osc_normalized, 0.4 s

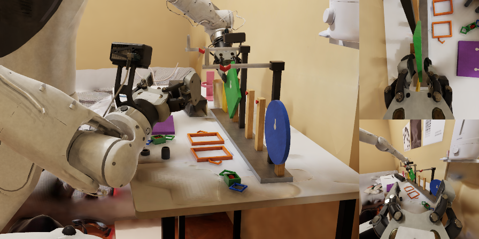R 290 -294 276, 54 76 37, 81 -58 1, 100. L 525 282 150, 5 -70 -71, -100 -2 -5, 23. Camera 215 -1115 445, 10 95 -29, 99 -10 0

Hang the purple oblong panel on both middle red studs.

[0.000, 0.000, 0.000, 0.000, 0.000, 0.000, -0.66, -0.010, 0.106, 0.118, -0.001, -0.008, -0.004, 0.57]
